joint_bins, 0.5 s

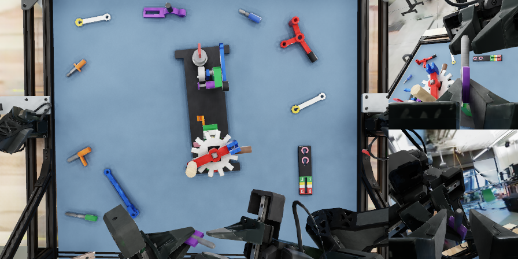R joints 36 105 62 71 53 -8, -166 -12 350, 32 90 30, 94 -25 -25, 23. L joints -37 110 116 -60 -52 -24, -164 25 328, 40 -77 -50, -91 -26 -33, 6. Camera 4 2 697, -2 3 -100, 0 -100 -3

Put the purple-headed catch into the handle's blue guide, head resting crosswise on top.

126 129 131 125 126 130 74 128 128 128 128 128 128 0
